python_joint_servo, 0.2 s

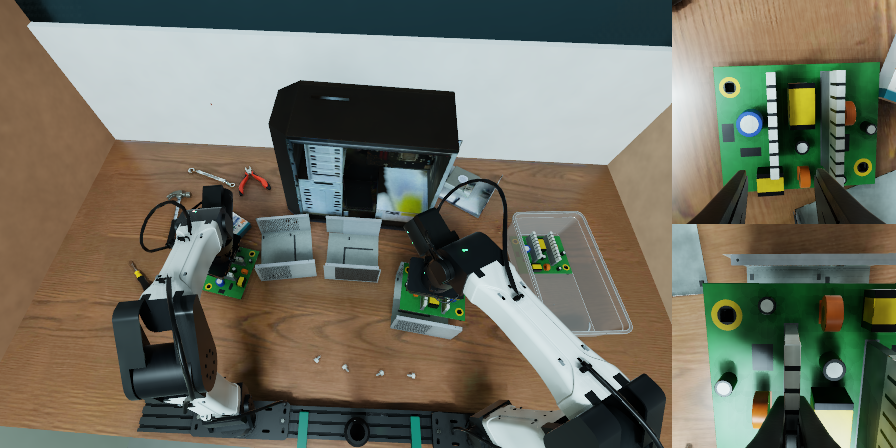R joints 29 87 73 -68 7 36, 269 -126 170, 21 -3 -98, -13 -99 0, 6. L joints 8 98 69 -54 -15 -67, 319 348 108, 9 29 -95, 98 -21 3, 32. Camera 6 48 870, 50 3 -87, 6 -100 0
right.servo_j([0.514, 1.516, 1.281, -1.178, 0.127, 0.622])
right.gripper.move(0.006)
left.servo_j([0.145, 1.709, 1.204, -0.934, -0.267, -1.176])
left.gripper.move(0.032)

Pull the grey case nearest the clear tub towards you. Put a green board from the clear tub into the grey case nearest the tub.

right.gripper.move(0.000)
left.servo_j([0.149, 1.736, 1.214, -0.940, -0.318, -1.190])
